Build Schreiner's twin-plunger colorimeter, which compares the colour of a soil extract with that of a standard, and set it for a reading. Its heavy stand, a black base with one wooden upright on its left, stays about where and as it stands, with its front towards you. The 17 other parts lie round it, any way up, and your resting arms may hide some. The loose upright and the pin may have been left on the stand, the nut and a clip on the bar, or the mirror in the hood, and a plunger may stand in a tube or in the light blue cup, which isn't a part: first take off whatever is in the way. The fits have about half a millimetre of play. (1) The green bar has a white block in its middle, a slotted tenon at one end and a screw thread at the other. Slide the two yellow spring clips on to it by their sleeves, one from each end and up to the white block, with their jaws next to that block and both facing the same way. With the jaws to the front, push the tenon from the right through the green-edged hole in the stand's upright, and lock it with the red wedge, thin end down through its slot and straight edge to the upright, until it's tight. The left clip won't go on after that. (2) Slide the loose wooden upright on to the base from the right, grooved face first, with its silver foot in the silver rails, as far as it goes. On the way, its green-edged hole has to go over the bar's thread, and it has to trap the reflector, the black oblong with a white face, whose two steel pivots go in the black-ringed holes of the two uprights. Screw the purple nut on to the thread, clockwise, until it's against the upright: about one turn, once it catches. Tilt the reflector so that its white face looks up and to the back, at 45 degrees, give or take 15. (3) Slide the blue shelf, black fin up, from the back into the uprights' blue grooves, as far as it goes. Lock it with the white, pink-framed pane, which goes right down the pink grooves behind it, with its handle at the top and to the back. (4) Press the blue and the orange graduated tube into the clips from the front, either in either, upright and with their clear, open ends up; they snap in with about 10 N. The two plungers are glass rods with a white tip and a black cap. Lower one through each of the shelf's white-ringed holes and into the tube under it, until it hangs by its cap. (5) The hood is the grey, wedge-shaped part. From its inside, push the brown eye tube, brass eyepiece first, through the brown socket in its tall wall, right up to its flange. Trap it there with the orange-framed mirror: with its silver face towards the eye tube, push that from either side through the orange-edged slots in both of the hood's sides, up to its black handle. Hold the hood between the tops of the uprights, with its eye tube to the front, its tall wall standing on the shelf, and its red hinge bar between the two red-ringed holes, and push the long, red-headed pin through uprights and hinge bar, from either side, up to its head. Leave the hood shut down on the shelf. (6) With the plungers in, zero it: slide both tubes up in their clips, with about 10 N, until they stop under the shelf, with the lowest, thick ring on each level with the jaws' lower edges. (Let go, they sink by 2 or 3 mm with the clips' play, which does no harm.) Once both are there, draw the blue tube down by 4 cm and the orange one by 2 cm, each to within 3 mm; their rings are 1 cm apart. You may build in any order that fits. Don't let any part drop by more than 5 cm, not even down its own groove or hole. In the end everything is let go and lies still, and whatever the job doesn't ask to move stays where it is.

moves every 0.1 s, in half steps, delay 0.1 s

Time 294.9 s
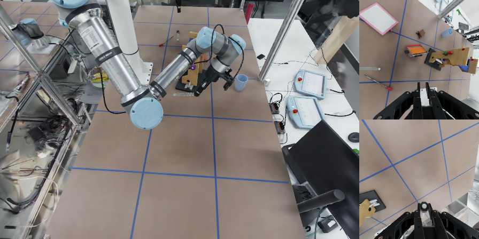C555 R526675419454589491455468417026 L502666616507589455512454412019

R548350634459542471490
R541356638458542469490
R535362643458544469490
R528370648457544467490
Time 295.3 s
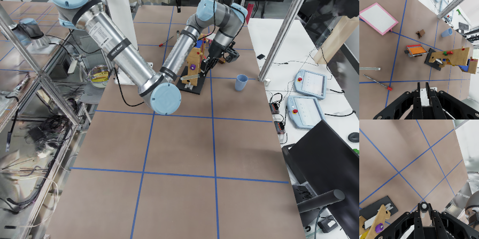C555 R532657434463591483437462432026 L502666616507589455512454412019

R522376650455546468490
R514386656455548468490
R509394660455548466490
R498404666453548467490
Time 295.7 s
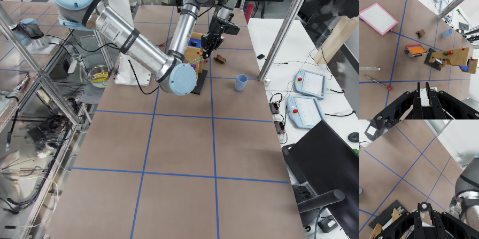C555 R535642452471592472421461453026 L502666616507589455512454412019

R491414669453548467490
R482426673452550465490
R474436675452550465490
R466452677452550465490
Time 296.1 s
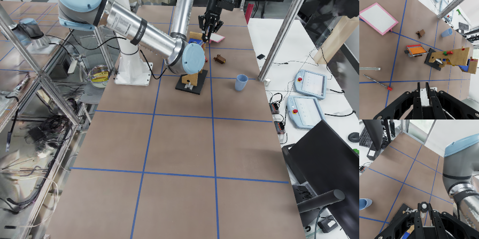C555 R535631472477588459409466478026 L502666616507589455512454412019

R459464679452550465490
R451482676452548465490
R444498674452548465490
R444520659455544468490
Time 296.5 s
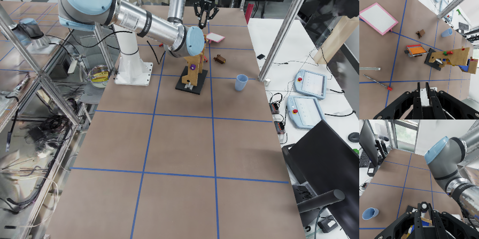C555 R531626493479582447403478504026 L502666616507589455512454412019

R445536644458542469490
R453554611465536475490
R464566583470530479490
R475566553479520485490
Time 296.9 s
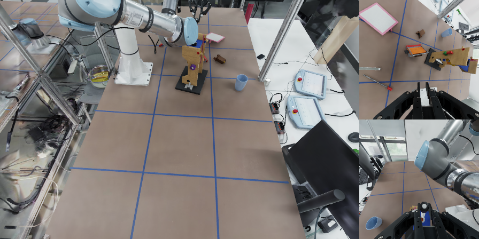C555 R525630511479574437403493524026 L502666616507589455512454412019

R485564532487512490490
R491548516493506494490
R495534509
R496522501
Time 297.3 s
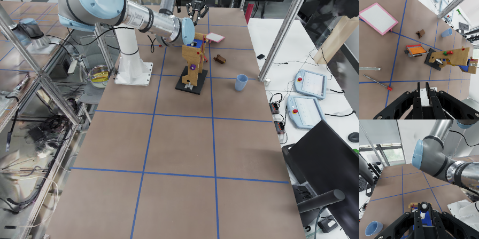C555 R523637516478571433405500531026 L502666616507589455512454412019

R498514501
R498508501
R498506501
hold
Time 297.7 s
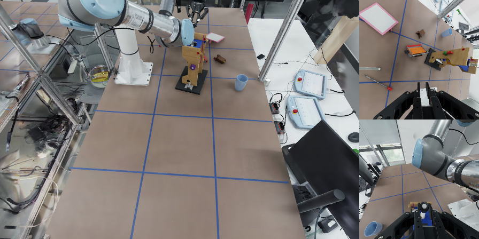C555 R522639516478571433405500531026 L502666616507589455512454412019

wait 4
R501504497
R502508495
R502512495
R502514495
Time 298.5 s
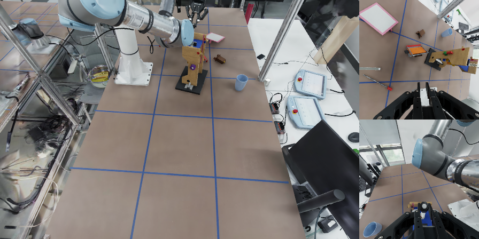C555 R522640516478571433405500531026 L502666616507589455512454412019

R501512497
R499512498
R500514500
R500516500
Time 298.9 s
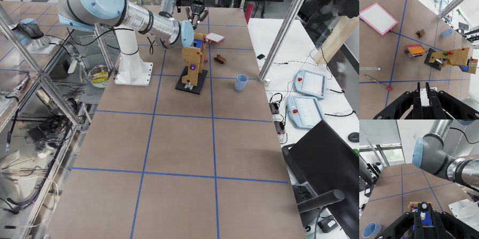C555 R522641515478571433405500531026 L502666616507589455512454412019

R500522500
R500526500
R500530500
R500530500
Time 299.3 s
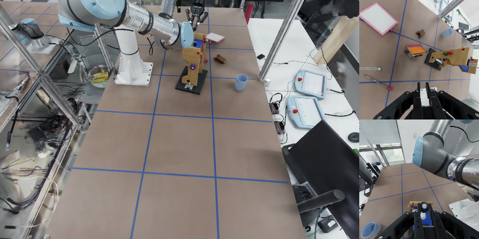C555 R522644515478571433405500531026 L502666616507589455512454412019

R498532501
R498532501
R498532501
R499532503
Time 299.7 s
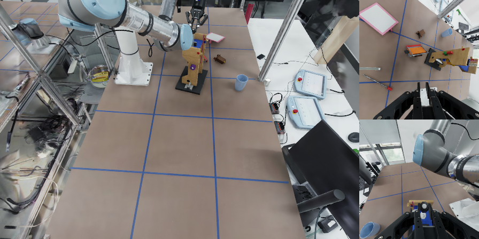C555 R522647515478571433405500531026 L502666616507589455512454412019

R499532503
R501534502
R500534500
R500534500
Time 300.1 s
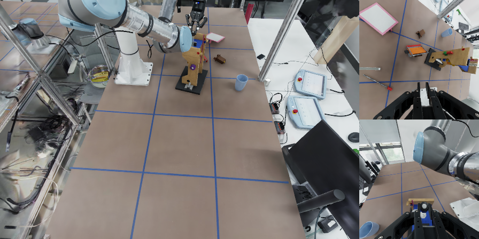C555 R522651515478571433405500531026 L502666616507589455512454412019

R500534500
R500534500
R500534500
R498534501
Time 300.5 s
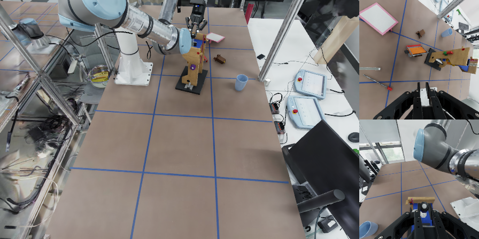C555 R523655515478571433405500531026 L502666616507589455512454412019

R498534501
R498534501
R500534500
R500534500
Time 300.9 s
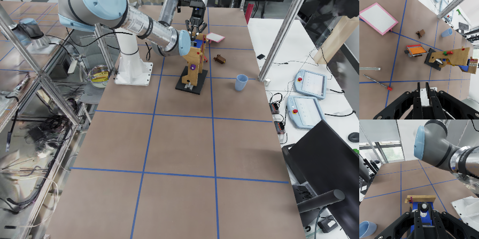C555 R522659515478571433405500531026 L502666616507589455512454412019

R500534500
R500534500
R500534500
R500532500
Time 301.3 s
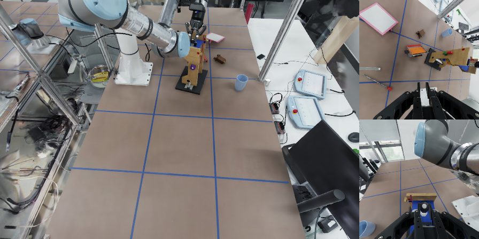C555 R522663515478571433405500531026 L502666616507589455512454412019

R500532500
R498532501
R498534501
R498534501
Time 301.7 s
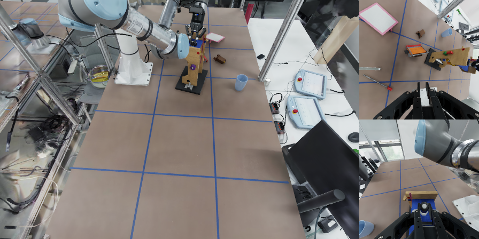C555 R523667515478571433405500531026 L502666616507589455512454412019

R500534500
R500532500
R500528500
R500524500
